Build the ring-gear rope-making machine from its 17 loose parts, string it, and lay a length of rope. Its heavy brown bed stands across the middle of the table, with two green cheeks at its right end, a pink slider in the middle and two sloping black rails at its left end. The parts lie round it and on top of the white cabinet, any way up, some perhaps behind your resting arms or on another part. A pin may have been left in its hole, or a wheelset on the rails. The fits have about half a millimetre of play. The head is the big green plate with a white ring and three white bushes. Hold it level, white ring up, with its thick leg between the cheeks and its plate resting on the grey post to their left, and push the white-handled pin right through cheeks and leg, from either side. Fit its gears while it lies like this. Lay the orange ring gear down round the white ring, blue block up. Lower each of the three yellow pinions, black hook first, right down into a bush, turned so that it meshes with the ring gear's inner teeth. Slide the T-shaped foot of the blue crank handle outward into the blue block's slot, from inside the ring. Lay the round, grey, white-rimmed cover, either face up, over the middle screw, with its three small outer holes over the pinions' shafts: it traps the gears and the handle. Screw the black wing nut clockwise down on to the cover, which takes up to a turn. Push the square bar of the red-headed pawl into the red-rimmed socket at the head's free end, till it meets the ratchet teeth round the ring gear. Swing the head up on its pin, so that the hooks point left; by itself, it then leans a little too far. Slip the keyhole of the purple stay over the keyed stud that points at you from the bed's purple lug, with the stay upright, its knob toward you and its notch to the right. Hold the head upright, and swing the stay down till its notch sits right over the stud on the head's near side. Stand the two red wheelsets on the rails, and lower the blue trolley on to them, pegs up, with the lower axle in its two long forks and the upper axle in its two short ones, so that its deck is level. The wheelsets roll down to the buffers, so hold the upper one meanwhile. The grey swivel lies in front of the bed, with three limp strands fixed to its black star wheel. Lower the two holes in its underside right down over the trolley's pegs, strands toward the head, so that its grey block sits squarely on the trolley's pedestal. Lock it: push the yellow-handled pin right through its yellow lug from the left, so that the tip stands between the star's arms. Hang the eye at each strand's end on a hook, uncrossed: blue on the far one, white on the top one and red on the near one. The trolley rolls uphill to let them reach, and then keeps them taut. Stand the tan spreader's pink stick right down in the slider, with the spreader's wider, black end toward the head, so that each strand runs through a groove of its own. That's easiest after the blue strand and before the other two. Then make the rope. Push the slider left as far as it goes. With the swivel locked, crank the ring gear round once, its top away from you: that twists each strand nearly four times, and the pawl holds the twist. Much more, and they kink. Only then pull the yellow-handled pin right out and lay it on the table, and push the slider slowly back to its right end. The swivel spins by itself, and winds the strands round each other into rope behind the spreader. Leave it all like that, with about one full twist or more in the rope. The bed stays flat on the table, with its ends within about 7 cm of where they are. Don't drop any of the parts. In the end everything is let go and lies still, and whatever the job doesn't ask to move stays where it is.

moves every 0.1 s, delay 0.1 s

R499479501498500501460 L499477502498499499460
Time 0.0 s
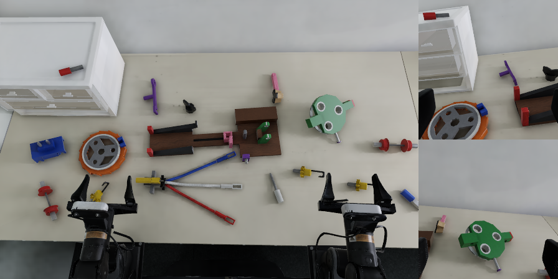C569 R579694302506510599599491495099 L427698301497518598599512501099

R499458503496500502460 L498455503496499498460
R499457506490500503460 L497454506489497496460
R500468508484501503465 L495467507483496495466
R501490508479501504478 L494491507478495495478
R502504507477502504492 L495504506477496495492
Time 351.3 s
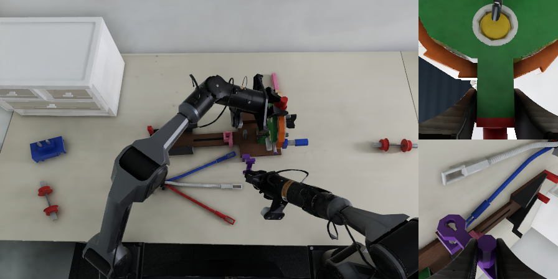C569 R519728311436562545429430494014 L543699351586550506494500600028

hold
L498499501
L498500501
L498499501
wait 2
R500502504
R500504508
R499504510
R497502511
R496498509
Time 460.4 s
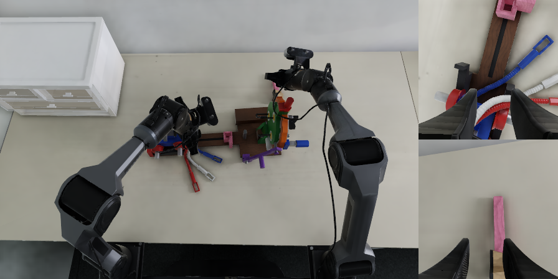C569 R548731393477581554596527501027 L479717341515596523529518406028

R502518500498496495500 L506519493497513503500
R500505501500498498500 L507523493496516503500
L508529491495521504500
R499500502 L508531490495523505500
L508530489495523504500
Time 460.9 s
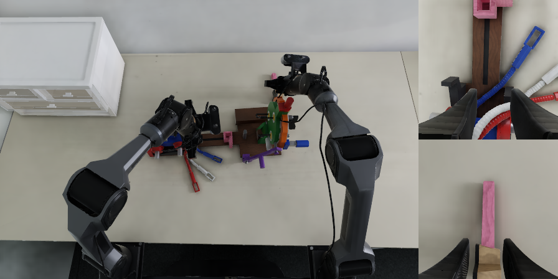C569 R549738392479584551597523504027 L482723340515597517507516402028

L508530489495523504500
L508529489495521503500
L507526489496519503500
R499502500 L506522491496516502500
L504516492497510501500
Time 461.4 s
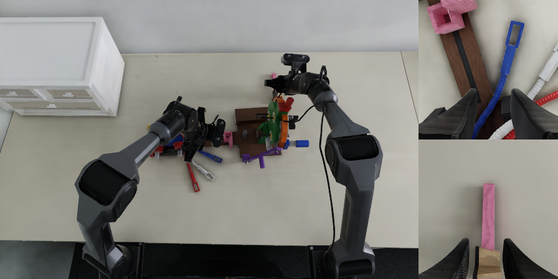C569 R549737392479583551597522504027 L484732338515598509476512404028

L503514492496508501500
L503514492497507501500
L503516491496508501500
L503516491496508501500
L502517491496509502500
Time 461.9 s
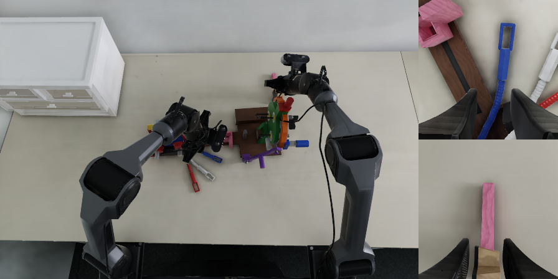C569 R549738392479583551597522504027 L485735337515599506464511407028

L502514492497506501500
L502511493497504501500
L501508493497501501500
L501508493497500501500
L501508493497500501500
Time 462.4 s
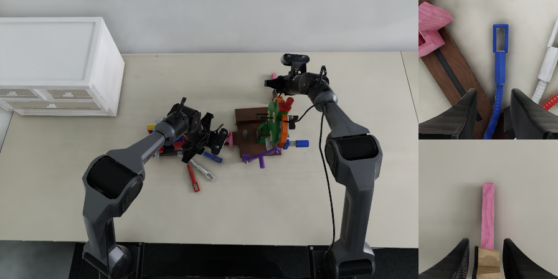C569 R549738392479583551597522504027 L485737336515599504457510410028

L501508493497500501500
L500507494497500501500
L499505495
L499503496
L499502498
L499501498
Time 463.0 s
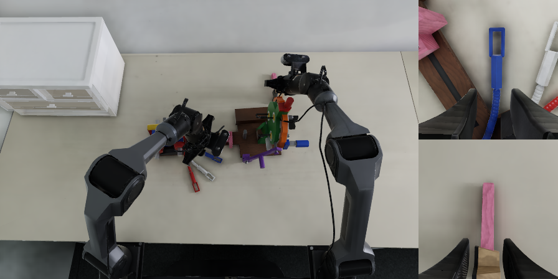C569 R549738392479583551597522504027 L486739335515599503457509410028

hold
hold
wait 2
L502508500
L503515499499499500500
L503519499
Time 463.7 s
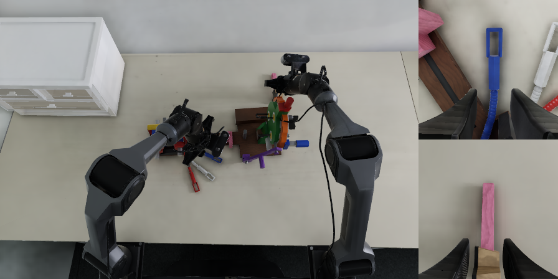C569 R549738393479583551597522504027 L486740334514599501457507410028

L503513501
L503510502
L503509503
L502510502
L502510502
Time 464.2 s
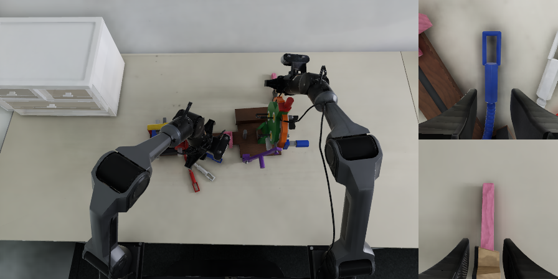C569 R549738393479583551597522504027 L486746334514599500458506410028

L502507502
L502507502
L502507502
L502507501
L501504501
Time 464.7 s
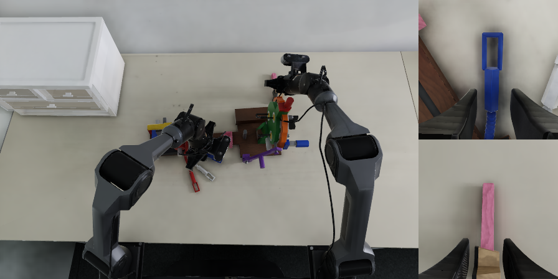C569 R549738393479583551597522504027 L487749334514599500458506409028

L501502502
L501501502
L501500502
L501500502
hold
hold
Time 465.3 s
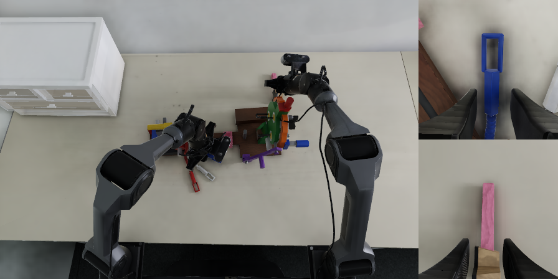C569 R549738393479583551597522504027 L487750334514599501458506409028

hold
L500500500500501500472
L500500500499501500472
L500500500499500500487
L500500500500500500490
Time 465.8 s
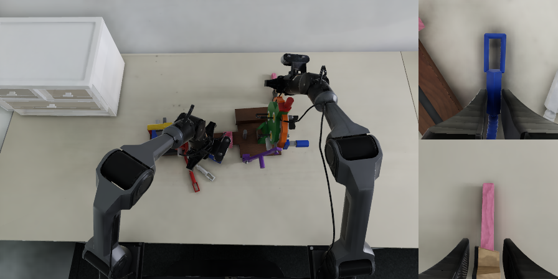C569 R549738393479583551597522504027 L487750334514599501458507410011

L500500501500500500490
L500500501500500500490
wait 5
L501488501
L502477501501499501490
L512470508508496501490
L522465515514494500490
L532463518518493498490
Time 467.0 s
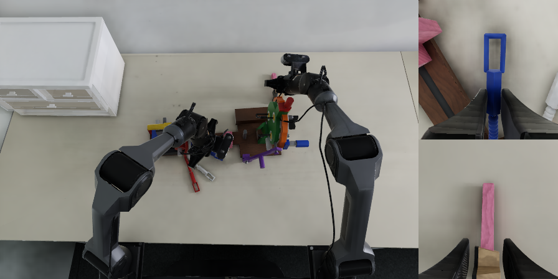C569 R549738393479583551597522504027 L489745335514599504460509409011

L536462519520492496490
L537461520521491494490
L535461519521491493490
L524466521521490495490
L518467528524488494490
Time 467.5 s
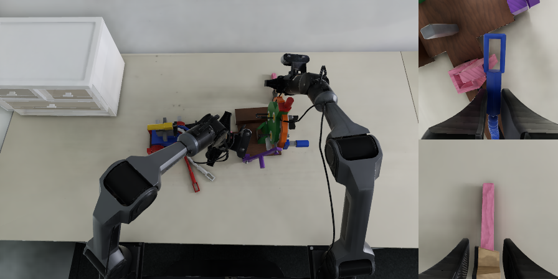C569 R549738393479583551597522504027 L501736339511596526469528409011

L513467536527487493490
L511466542530488491490
L511464549532490488490
L511462555534492485490
L516459559534496481490
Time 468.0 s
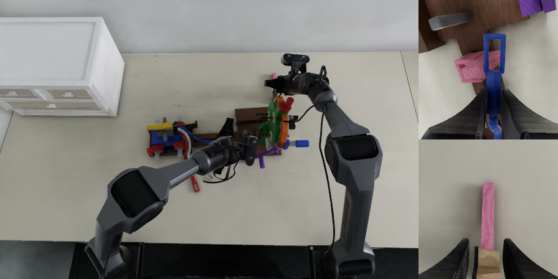C569 R549738393479583551597522504027 L501735338499589546480545413011

L515459558528499481490
L519455558527501479490
L526454550524503479490
R500501498 L531453543522504479490
R500504494497498499500 L530453539519504482490
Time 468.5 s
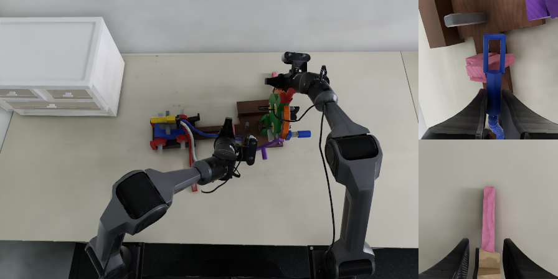C569 R550737395479582554597522503027 L503736345505575566489566426011

R498504493497498499500 L534452537516505484490
R495505491496497499500 L536452535513505486490
R493505490496497499500 L537451534512505488490
R493505490496497499500 L534450533512505488490
R493506490496497499500 L532450533512505489490
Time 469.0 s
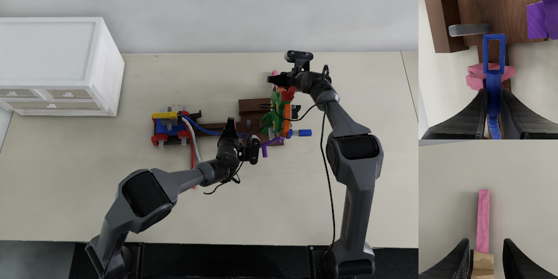C569 R552736396480581555597522502027 L507737347509572569493570429011

R493505490496496499500 L531450534513505490490
R493505490496496499500 L533450534513506490490
R493505490496496499500 L534450534513506490490
R493505490496496499500 L534450534513507490490
R493506490496496499500 L533450534513508490490
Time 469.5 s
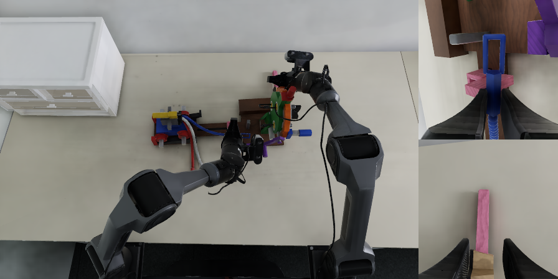C569 R552736396480581555597522502027 L509738347507571570496570429011

R492506490496496499500 L530450534512509491490
R492506490496496499500 L527450534512508491490
R492505490496496499500 L525450534513509492490
R492505490496496499500 L524450534513509492490
R492506490496496499500 L524450534513509492490
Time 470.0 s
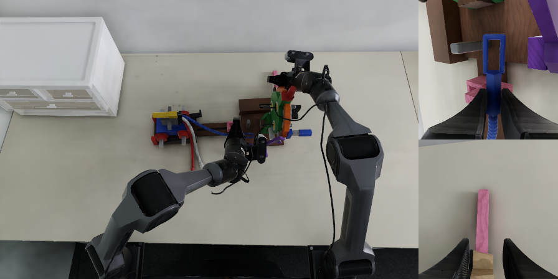C569 R552736396480581555597522502027 L511738347508572569498569428011

R492506490496496499500 L524450534513509492490
R492505490496496499500 L524450534513509492490
R492505490496496499500 L524450534513509492490
R492506490496496499500 L524450534513509492490
R492505490496496499500 L524450534514509492490
R492505490496496499500 L524450534513509492490
R492506490496496499500 L524450534513509492490
R492505490496496499500 L524450534514510493490
R492505490496496499500 L500500500500500500490
R492506490496496499500
R492506490496496499500 L497494503
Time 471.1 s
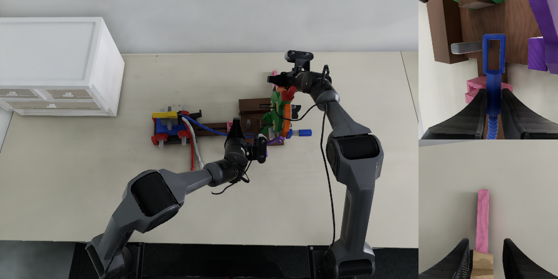C569 R552736396480581555597522502027 L511738347508572569498569428011

R492506490496496499500 L498494504
R496503494497497499500 L498493500
R499501497498498500500 L498491495
R502498501 L498483496
R505496505499500500500 L499474498
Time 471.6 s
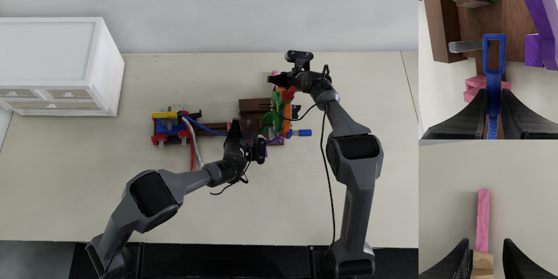C569 R552736396480581555597522502027 L511738346508572569497569428011

R511491505 L500467501
R516485506501502500500 L500464502
R518484505 L500471502
R518483506503502500500 L500481502
R517481507504502500500 L499488502
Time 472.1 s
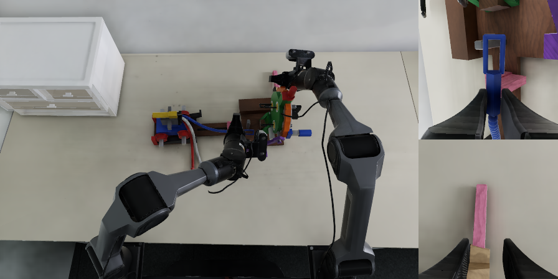C569 R553736395479584551597522503027 L511729346509572569497569428011

R515480508505502501500 L499491502
R514480508505502501500 L499491502
R514480508504502501500 L500491502
R512482507504503501500 L500492502
R510484507504503502500 L500494501
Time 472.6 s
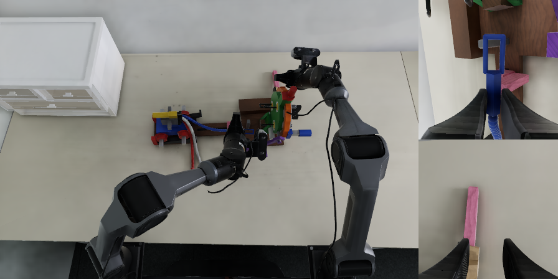C569 R557733395480584551598521504027 L511728346509572569497570428011

R508486508504503502500 L500497501
R507488508504503501500
R507488507504503501500
R507488508504503501500
R506489507504503501500
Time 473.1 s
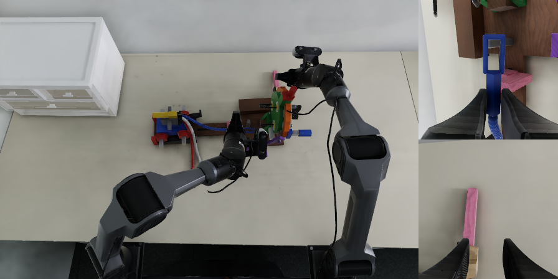C569 R557732395480584551598521504027 L511727347509571570498570429011

R505491506503502501500
R502495504
R501497503
hold
hold
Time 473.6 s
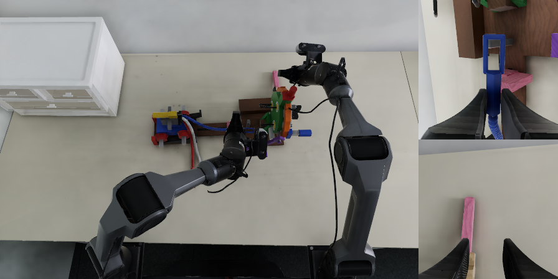C569 R559729397480582554598522503027 L511727347509571570498570429011

hold
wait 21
L498499512501502500490
L497498524503503500490
L497497533504505499490
L499498535504507499490
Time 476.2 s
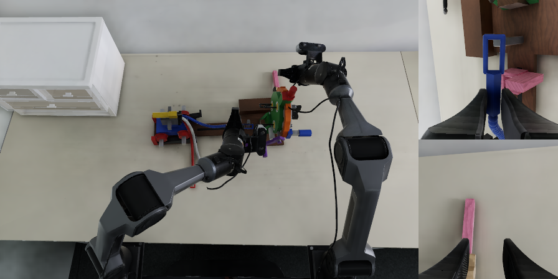C569 R559729397480582554598522503027 L510725351510569571498572430011

L505497534505508497490
L510495531506509496490
L510497520505507497490
L513498514503506497490
L515500511503505497490
